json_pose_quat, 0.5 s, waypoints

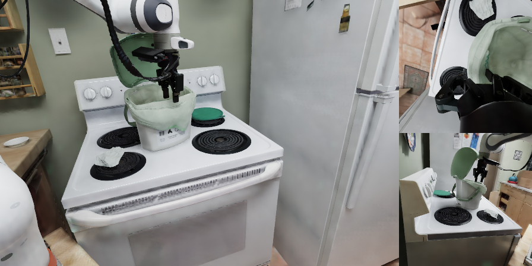R 556 120 198, 0 6 -100, 23 97 6, 61. Camera 7 -445 396, 71 57 -40, 61 -79 -6
{"arm": {"position": [0.556, 0.120, 0.198], "rotation": [0.002, -0.117, -0.993, -0.032], "gripper": 0.061}}

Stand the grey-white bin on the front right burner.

{"arm": {"position": [0.564, 0.126, 0.166], "rotation": [-0.004, -0.116, -0.993, -0.036], "gripper": 0.018}}
